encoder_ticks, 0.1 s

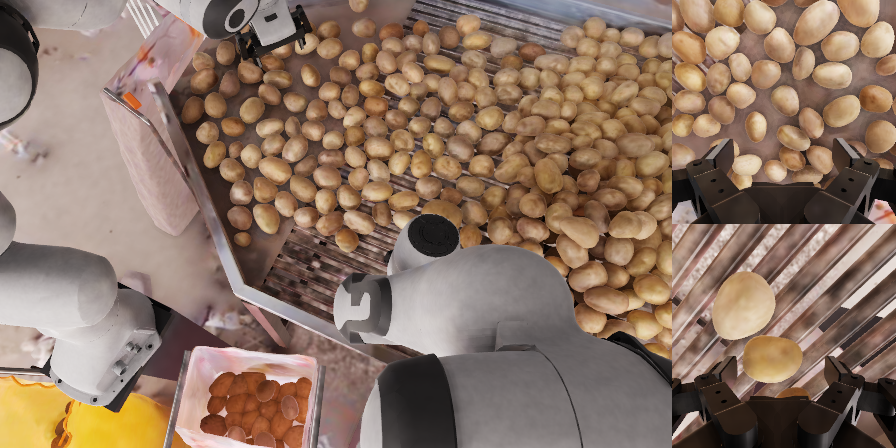R joints 42 -1 -17 -171 2 168 23, 280 -179 45, -4 0 -100, -72 -70 3, 78. L joints 20 15 -26 -121 11 144 74, 608 239 184, 16 -2 -99, -73 67 -13, 85. Camera 34 -153 995, 32 15 -93, 42 -91 0
2520,2032,1853,106,2069,3955,2309,78,2276,2222,1747,666,2173,3683,2885,85

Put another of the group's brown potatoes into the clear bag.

2528,2071,1857,127,2095,3971,2286,74,2276,2222,1747,666,2173,3683,2885,85
